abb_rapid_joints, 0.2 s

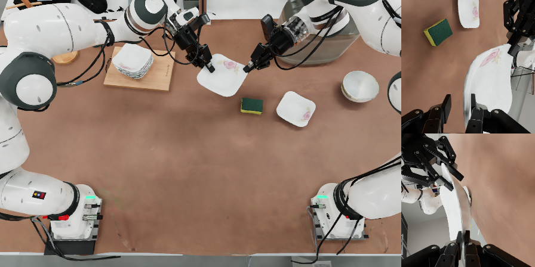R joints 18 17 -4 -110 63 88 -34, 434 -154 309, -51 78 -37, 8 -39 -92, 7. L joints -12 36 -31 -84 -36 108 16, 452 -16 283, -52 -60 -61, -38 -48 79, 32. Camera -92 7 1032, 36 1 -93, 0 -100 -1
T_ROB_R: MoveAbsJ [18.3,16.7,-4.3,-110.4,63.3,88.0,-33.5], vmax, fine, tool0;
T_ROB_R: g_MoveTo 7.3;
T_ROB_L: MoveAbsJ [-11.6,36.2,-30.8,-84.1,-35.6,107.9,15.7], vmax, fine, tool0;
T_ROB_L: g_MoveTo 32.1;

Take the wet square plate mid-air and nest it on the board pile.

T_ROB_R: MoveAbsJ [18.3,16.7,-4.3,-110.4,63.3,88.0,-33.6], vmax, fine, tool0;
T_ROB_R: g_MoveTo 0.0;
T_ROB_L: MoveAbsJ [-11.0,36.1,-31.9,-85.1,-37.8,109.1,17.1], vmax, fine, tool0;
T_ROB_L: g_MoveTo 32.5;
